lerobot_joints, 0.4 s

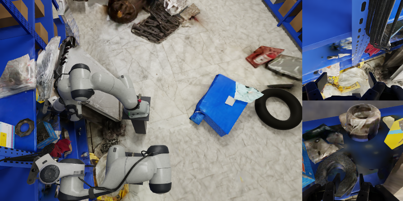R joints 22 31 -11 -134 -2 205 10, 647 -122 77, 64 8 -76, 11 -99 -1, 45. L joints 4 -64 5 -162 1 124 7, 345 299 380, 45 -1 -89, 0 -100 2, 87. Camera -212 270 1443, 3 -39 -92, -100 -8 0
{"right_j1.pos": 21.8, "right_j2.pos": 31.2, "right_j3.pos": -10.8, "right_j4.pos": -134.3, "right_j5.pos": -1.5, "right_j6.pos": 204.7, "right_j7.pos": 10.4, "right_grip.pos": 51, "left_j1.pos": 4.5, "left_j2.pos": -63.7, "left_j3.pos": 5.3, "left_j4.pos": -162.3, "left_j5.pos": 0.8, "left_j6.pos": 124.3, "left_j7.pos": 7.2, "left_grip.pos": 100}

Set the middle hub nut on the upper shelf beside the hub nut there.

{"right_j1.pos": 22.4, "right_j2.pos": 33.3, "right_j3.pos": -11.1, "right_j4.pos": -132.5, "right_j5.pos": 0.7, "right_j6.pos": 204.8, "right_j7.pos": 9.3, "right_grip.pos": 50, "left_j1.pos": 4.5, "left_j2.pos": -63.7, "left_j3.pos": 5.3, "left_j4.pos": -162.3, "left_j5.pos": 0.8, "left_j6.pos": 124.3, "left_j7.pos": 7.2, "left_grip.pos": 100}
